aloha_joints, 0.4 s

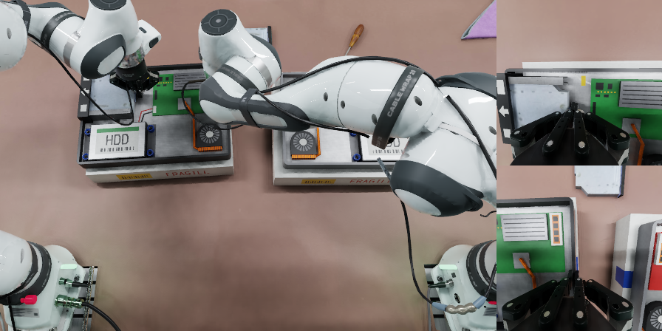R joints 66 46 -15 -79 13 125 46, 421 80 99, 0 0 -100, 6 -100 0, 8. L joints -11 14 -14 -131 14 143 -39, 477 323 97, -1 7 -100, 7 -99 -7, 0. Camera -95 19 1042, 35 0 -94, 0 -100 0
[-0.199, 0.252, -0.238, -2.294, 0.241, 2.495, -0.687, 0.01, 1.148, 0.800, -0.257, -1.380, 0.219, 2.173, 0.809, 0.09]

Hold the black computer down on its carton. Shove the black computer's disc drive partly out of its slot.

[-0.115, 0.174, -0.216, -2.401, 0.230, 2.543, -0.575, 0.00, 1.149, 0.763, -0.263, -1.450, 0.220, 2.205, 0.792, 0.00]
